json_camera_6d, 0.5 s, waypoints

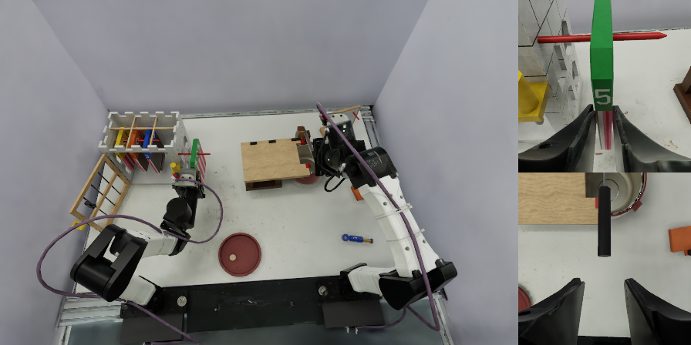R 191 -20 814, -6 -18 98, 99 -10 4, 37. L -215 4 958, 2 -88 47, 100 2 -1, 14. Camera 995, -1 -49 -87
{"right": {"position": [0.191, -0.020, 0.814], "rotation": [-0.090, -0.979, -0.182, 0.994, -0.099, 0.043], "gripper": 0.037}, "left": {"position": [-0.215, 0.004, 0.958], "rotation": [-0.001, -0.475, -0.880, 1.000, 0.018, -0.010], "gripper": 0.014}}

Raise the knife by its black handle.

{"right": {"position": [0.191, -0.020, 0.814], "rotation": [-0.090, -0.979, -0.183, 0.994, -0.099, 0.043], "gripper": 0.038}, "left": {"position": [-0.232, 0.008, 0.956], "rotation": [0.000, -0.483, -0.876, 1.000, 0.004, -0.002], "gripper": 0.000}}
